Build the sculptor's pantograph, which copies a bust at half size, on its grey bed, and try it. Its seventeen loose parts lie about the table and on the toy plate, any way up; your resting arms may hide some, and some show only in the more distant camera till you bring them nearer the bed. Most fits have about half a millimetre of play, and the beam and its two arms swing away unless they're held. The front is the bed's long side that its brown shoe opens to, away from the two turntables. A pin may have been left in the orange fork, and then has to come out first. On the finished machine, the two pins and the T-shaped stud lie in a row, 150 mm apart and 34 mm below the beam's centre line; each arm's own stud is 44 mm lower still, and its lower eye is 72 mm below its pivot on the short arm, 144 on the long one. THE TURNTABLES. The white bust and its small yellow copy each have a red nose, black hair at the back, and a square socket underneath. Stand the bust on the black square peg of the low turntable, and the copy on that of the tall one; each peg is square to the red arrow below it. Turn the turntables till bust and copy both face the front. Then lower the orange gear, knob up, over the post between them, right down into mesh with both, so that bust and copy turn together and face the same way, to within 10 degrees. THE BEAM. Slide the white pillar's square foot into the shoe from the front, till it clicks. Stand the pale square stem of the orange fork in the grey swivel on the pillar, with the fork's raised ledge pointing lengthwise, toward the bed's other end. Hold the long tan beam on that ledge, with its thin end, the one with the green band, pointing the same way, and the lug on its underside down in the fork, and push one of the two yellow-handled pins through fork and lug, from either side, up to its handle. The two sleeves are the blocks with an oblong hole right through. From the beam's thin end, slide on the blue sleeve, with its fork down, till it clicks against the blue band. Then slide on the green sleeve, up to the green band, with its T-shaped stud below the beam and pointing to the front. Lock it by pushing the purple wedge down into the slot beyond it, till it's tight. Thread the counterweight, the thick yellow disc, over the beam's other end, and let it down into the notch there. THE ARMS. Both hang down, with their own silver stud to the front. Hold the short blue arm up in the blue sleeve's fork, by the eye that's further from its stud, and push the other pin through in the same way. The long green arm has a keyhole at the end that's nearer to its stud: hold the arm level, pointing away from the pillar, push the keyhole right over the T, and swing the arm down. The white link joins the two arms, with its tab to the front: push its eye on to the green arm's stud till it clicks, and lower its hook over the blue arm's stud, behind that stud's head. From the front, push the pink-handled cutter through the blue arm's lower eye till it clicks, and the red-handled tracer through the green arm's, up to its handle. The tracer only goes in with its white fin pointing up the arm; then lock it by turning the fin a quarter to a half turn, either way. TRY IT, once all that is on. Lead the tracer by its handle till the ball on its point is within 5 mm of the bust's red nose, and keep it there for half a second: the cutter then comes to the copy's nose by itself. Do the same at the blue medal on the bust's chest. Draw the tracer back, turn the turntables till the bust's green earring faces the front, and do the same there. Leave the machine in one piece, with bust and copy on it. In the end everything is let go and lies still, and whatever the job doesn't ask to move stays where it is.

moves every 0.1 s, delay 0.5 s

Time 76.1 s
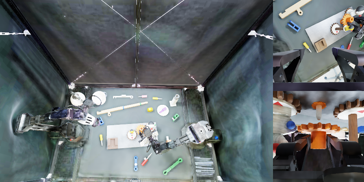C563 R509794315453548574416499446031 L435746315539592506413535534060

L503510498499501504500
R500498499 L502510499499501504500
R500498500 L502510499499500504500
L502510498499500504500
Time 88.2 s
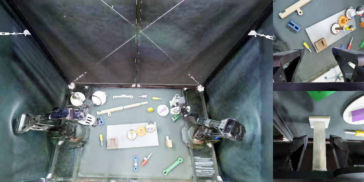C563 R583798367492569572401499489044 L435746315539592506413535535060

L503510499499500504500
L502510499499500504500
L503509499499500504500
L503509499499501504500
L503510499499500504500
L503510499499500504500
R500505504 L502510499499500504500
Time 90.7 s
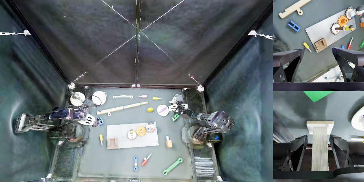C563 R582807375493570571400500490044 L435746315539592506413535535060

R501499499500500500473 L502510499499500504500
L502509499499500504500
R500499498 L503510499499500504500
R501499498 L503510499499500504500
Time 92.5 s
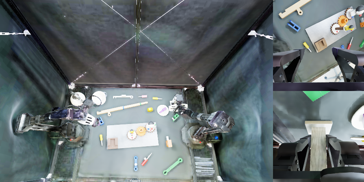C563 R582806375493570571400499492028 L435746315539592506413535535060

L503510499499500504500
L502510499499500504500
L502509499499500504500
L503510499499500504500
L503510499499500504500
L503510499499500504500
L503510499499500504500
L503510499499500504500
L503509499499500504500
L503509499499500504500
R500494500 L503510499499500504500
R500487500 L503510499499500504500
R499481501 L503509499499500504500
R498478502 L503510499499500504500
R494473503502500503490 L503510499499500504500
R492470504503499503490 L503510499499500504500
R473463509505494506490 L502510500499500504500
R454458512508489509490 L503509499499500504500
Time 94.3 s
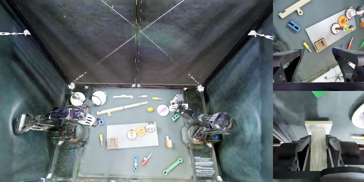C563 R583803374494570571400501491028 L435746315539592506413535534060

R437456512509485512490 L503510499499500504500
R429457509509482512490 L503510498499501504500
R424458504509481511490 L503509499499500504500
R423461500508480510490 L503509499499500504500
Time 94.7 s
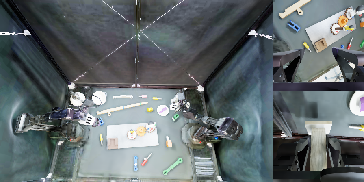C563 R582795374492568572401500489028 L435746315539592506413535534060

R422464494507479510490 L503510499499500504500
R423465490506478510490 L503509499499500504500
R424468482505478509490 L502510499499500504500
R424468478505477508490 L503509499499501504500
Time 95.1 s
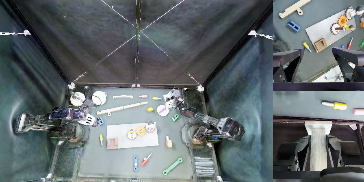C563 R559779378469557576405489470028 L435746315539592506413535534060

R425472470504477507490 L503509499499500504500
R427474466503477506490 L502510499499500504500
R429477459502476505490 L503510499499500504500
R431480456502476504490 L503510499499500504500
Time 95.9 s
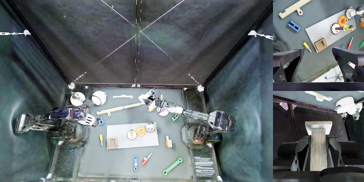C563 R511761364427541554434477428028 L435746315539592506413535534060

R451498438500478497490 L502510499499500504500
R468497458501486497490 L503510499499500504500
R470499457503486496490 L503510499499500504500
R467505450505484494490 L502510499499501504500
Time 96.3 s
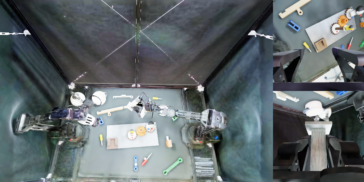C563 R489758346414541531457476413028 L435746315539592506413535534060

R464510437506481491490 L503509499499501504500
R466517430507481490490 L502509499499500504500
R469520431508483489490 L503510499499500504500
R473526436510487489490 L503510499499500504500
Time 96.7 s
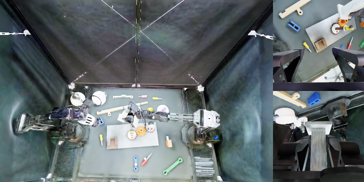C563 R474760326411545510477475406028 L435746315539592506413535534060

R476529439512489489490 L502510499499500504500
R480531450512492492490 L502510499499500504500
R483530460511495495490 L503510499499500504500
R488526475507497498490 L503510499499501504500
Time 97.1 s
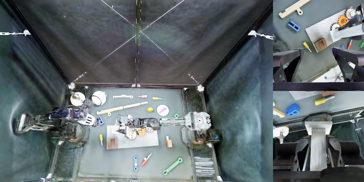C563 R463768305418556495494482402028 L435746315539592506413535535060

R492521486504498500490 L502509499499500504500
R494514495 L503510499499500504500
R494510498500500503490 L503510499499500504500
R495501499499500503490 L502510499499500504500
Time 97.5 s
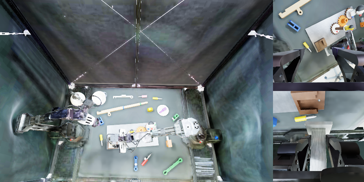C563 R456786282429570494504496400028 L435746315539592506413535535060

R497496499 L503509499499500504500
R498492499 L502509499499500504500
R498492500 L503510499499501504500
R498492500 L503510499499500504500
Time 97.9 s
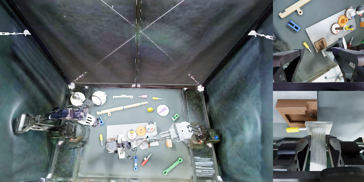C563 R455795279430572496506499400028 L435746315539592506413535535060

R498491500 L503510499499500504500
R497491500 L503509499499500504500
R496490499 L503509499499500504500
R497491500 L502510499499500504500
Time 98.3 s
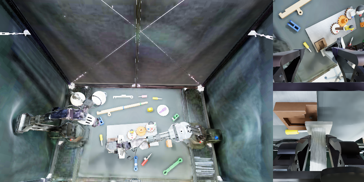C563 R455797279430572495506499400028 L435746315539592506413535535060

R497490500 L503509499499500504500
R497490500 L503509499499500504500
R497490500 L503510499499500504500
R497489499 L502510499499500504500
R497489499 L503509499499500504500
R497490500 L503510499499500504500
R497490500 L503510499499500504500
R497490500 L503510499499500504500
R497490500 L503509499499500504500
R497489500 L503509499499501504500
R497490500 L503510499499500504500
R497489499 L503510499499500504500
R497489500 L502510499499500504500
R497490499 L503510499499500504500
R497489500 L503509499499500504500
R497490500 L503510499499500504500
R497488500500501503490 L502510498499501504500
R497486499499501503490 L503509499499500504500
R498485499499500504490 L503509499499500504500
R499486497499500503490 L502510499499500504500
R498485498499501504490 L503509499499500504500
R498484497500501504490 L503510499499500504500
R498484497500500504490 L502509499499500504500
R498485497500500503490 L503510499499500504500
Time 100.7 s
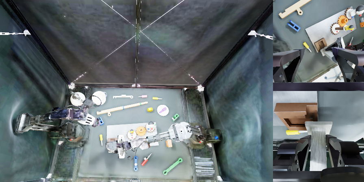C563 R455797279430571496505499400028 L435746315539592506413535535060

R498484496499500503490 L503510499499500504500
R498483497499500504490 L503510499499500504500
R498486497499500504490 L503509499499500504500
R498487498499501504490 L503509499499500504500
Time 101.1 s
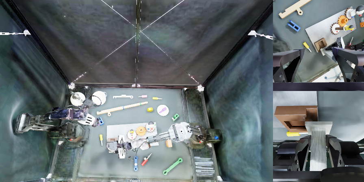C563 R455798279430571497504500400028 L435746315539592506413535535060

R498490497 L503510499499500504500
R498490496500499502490 L503509499499500504500
R497493497 L503510499499500504500
R497494498 L503510499499500504500
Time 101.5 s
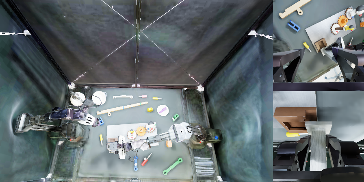C563 R456799279430571497504500400028 L435746315539592506413535535060

R497495499 L503509499499500504500
R497494499 L503510499499500504500
R497496499 L503509499499500504500
R498497499 L502510499499500504500
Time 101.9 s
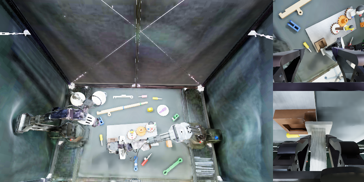C563 R456800279429571498503500400028 L435746315539592506413535535060

R498497499 L502510499499501504500
R498499498 L502509499499500504500
R498501499 L502509499499500504500
R497499499 L503510499499500504500
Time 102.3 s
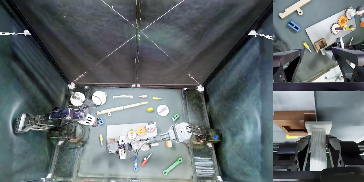C563 R456801278429571497504500400028 L435746315539592506413535535060

R498500499 L503510499499500504500
R499503499 L502509499499500504500
R500504499 L502510499499500504500
R501505498499500499490 L503509499499500504500
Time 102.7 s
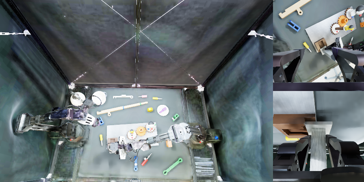C563 R456803278429570497504500400028 L435746315539592506413535535060

R501505500 L503510499499500504500
R502505499 L503509499499500504500
R502505499 L503510499499500504500
R502505500 L503510499499500504500
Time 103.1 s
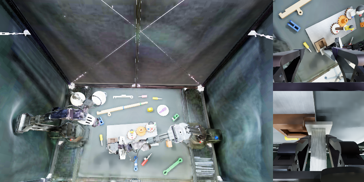C563 R455803278428569497504500400028 L435746315539592506413535535060

R502504499 L503509499499500504500
R502505500 L502509499499500504500
R501504499 L503509499499500504500
R502505500 L503509499499500504500
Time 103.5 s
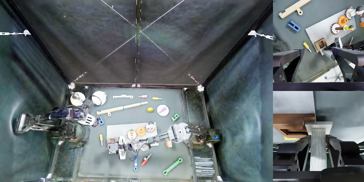C563 R455803278428569497504500400028 L435746315539592506413535535060

R501504499 L503510499499500504500
R502505499 L503510499499500504500
R502505499 L503509498499501504500
R502505500 L503509499499500504500
R501503499 L503510499499500504500
R502505499 L503510499499500504500
R501503499 L502509499499500504500
R501504499 L502509499499500504500
R501504500 L503509499499500504500
R502505499 L503510499499500504500
R502505499 L503510499499500504500
R502505499 L503510499499500504500
R502505499 L503510499499500504500
R502505500 L502509499499500504500
R501504500 L503510499499500504500
R502504499 L503510499499500504500
R502504499 L503510499499500504500
R499495504500501501490 L503510499499500504500
R496485507499501503490 L503510499499500504500
R497487510 L503510499499500504500
R497487511 L503510499499500504500
R497488515500502502490 L503510499499500504500
R497489518500503502490 L503509499499500504500
R496490520500503501490 L503510499499500504500
R496490519500503501490 L503510499499500504500
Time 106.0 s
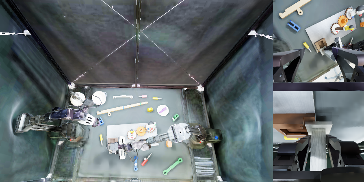C563 R455803278427569496505500400028 L435746315539592506413535535060

R497491520500503501490 L503510499499500504500
R497490519500503502490 L503509499499500504500
R496490520499503502490 L503510499499500504500
R497491521499503502490 L502508499499500503500
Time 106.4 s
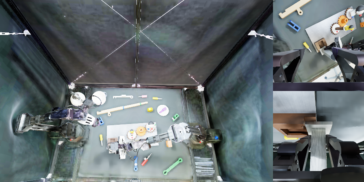C563 R455803279427568496505500400028 L435746315539592506413535535060

R498493524499503501490 L502508499
R497493525500503501490 L501507499
R497493526500504501490 L501508499499500503500
R497493528500504501490 L501507499
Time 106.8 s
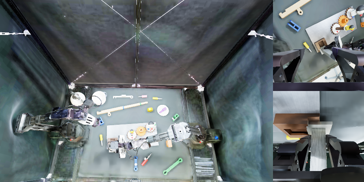C563 R455803280427568496505499400028 L435747315538592506413534535060

R497493530500504501490 L501508499499500503500
R497493532500505501490 L501507499
R497493533500505501490 L501508499499500503500
R497494534500505501490 L502507499
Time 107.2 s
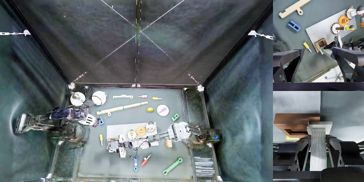C563 R455803280427568495506499400028 L435747315538592506413534534060

R497495534500505501490 L501508499499500503500
R498496536500505500490 L501508499499500503500
R497495536500506500490 L501508499499500503500
R497496535500506500490 L501508498499501503500
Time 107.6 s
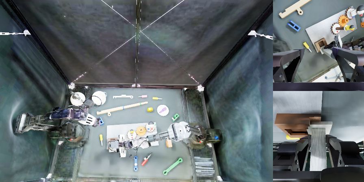C563 R455803281427568494507499400028 L435747315538592506413534534060

R497496533500506500490 L502507499
R497495532500506500490 L501507499
R497495532500506500490 L501507499
R497495532500506500490 L501507499
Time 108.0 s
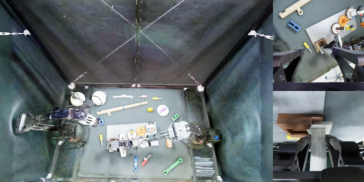C563 R455803282427568493508499400028 L435747315538592506413534534060

R497495532500506500490 L502507499
R497495532500506500490 L501507499499500503500
R497495532500506500490 L501507500
R497495532500506500490 L501507499
R497495532500506500490 L501507499
R498496532500506500490 L501508499499500503500
R497495531500506500490 L502507499
R497496531500505500490 L501507499499500503500
R497495532500506500490 L501507499
R497495532500506500490 L502507499
R497495533500506500490 L502507499
R497496531500506500490 L501508499499500503500
R497495532500506500490 L501508499499500503500
R497495533500506500490 L501507499499500503500
